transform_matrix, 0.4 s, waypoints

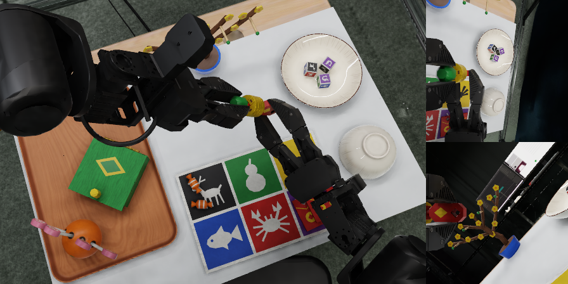R 404 -64 166, 87 50 0, -38 66 -64, 28. L 388 0 239, 19 -63 -76, -90 -41 11, 24. Camera 150 39 877, 26 0 -96, -1 -100 0
right matrix: 0.316 -0.381 0.869 0.404 -0.560 0.664 0.496 -0.064 -0.766 -0.643 -0.003 0.166; gripper: 0.028
left matrix: 0.382 -0.903 0.195 0.388 -0.661 -0.415 -0.626 0.000 0.646 0.110 -0.755 0.239; gripper: 0.024

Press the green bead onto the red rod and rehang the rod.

right matrix: 0.319 -0.381 0.868 0.404 -0.559 0.664 0.497 -0.063 -0.766 -0.643 -0.002 0.166; gripper: 0.000
left matrix: 0.383 -0.903 0.194 0.389 -0.661 -0.415 -0.625 -0.006 0.645 0.111 -0.756 0.231; gripper: 0.000
